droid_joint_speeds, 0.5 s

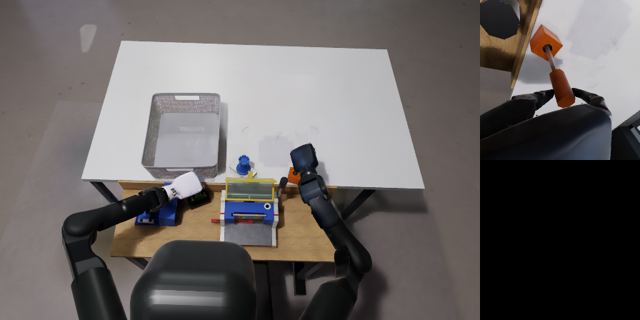R joints -45 -37 26 -3 -69 5 49, 564 -275 160, 37 -19 -91, 86 43 26, 24, tips -18 99 164, -19 141 179, -22 93 113, -40 97 114, -58 100 109. L joints -63 42 -90 14 41 -1 15, 500 103 20, 37 -3 -93, 36 -92 18, 22, tips -11 112 155, -12 159 164, 3 107 105, 22 112 108, 41 115 108. Camera 29 -47 1141, 48 -1 -88, 2 -100 2

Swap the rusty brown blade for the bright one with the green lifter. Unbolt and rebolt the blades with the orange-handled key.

[0.09, 0.04, 0.03, 0.06, -0.07, 0.02, -0.13, 1.00, 0.000, 0.000, 0.000, 0.000, 0.000, 0.000, 0.000, 0.000, 0.000, 0.000, 0.000, 0.000, 0.000, 0.000, 0.000, 0.00, -0.01, 0.00, 0.01, 0.00, 0.00, 0.00, 0.59, 0.000, 0.000, 0.000, 0.000, 0.000, 0.000, 0.000, 0.000, 0.000, 0.000, 0.000, 0.000, 0.000, 0.000, 0.000]
